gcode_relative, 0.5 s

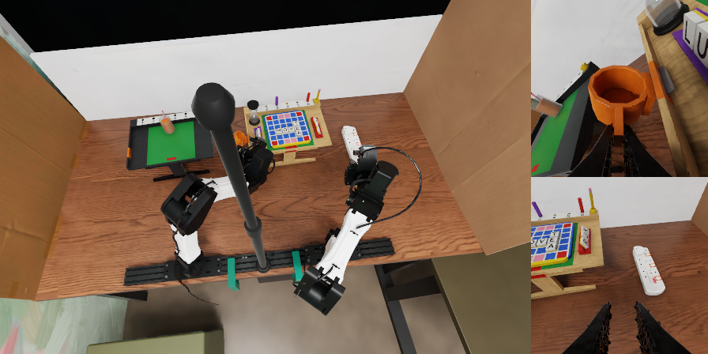R 245 -341 250, 91 -11 -41, -11 -99 1, 19. L 405 46 167, 92 32 -24, 4 -68 -73, 6. Camera -194 -10 1011, 48 -3 -88, -10 -99 -2

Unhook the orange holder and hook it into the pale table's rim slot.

T2 G91 G1 X0.7 Y-0.2 Z-7.5 A-14.1 B-1.0 C0.4 S0.0
